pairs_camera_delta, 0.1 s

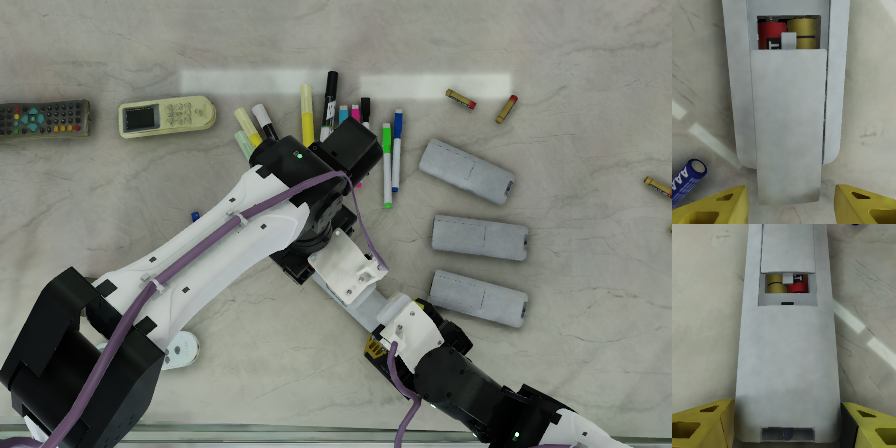R 68 130 823, -52 -38 76, 69 -71 13, 44. L -28 36 826, 5 33 94, -68 70 -21, 36. Camera 847, -1 -20 -98

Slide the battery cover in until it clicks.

R: position x=+0 y=+0 z=+0 rotation rx=+0.1 ry=-0.1 rz=+0.1 grip=-9 | L: position x=-6 y=-5 z=+3 rotation rx=-0.2 ry=+2.8 rz=-0.8 grip=-1
